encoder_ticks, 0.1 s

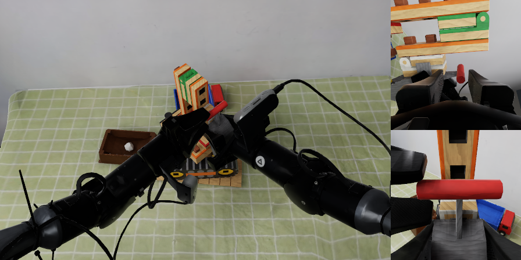R joints 39 83 -43 -2 -18 4, 331 -13 229, 70 63 -33, 68 -74 2, 41. L joints -37 80 -35 10 -42 86, 309 11 277, 70 -71 -2, -5 -8 100, 35. Camera 13 -3 711, 54 5 -84, 1 -100 -5
2495,2997,1561,2020,1841,2095,41,1627,2961,1651,2165,1569,3031,35

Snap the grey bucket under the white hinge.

2489,2998,1560,2025,1840,2102,34,1634,2944,1664,2179,1571,3021,34
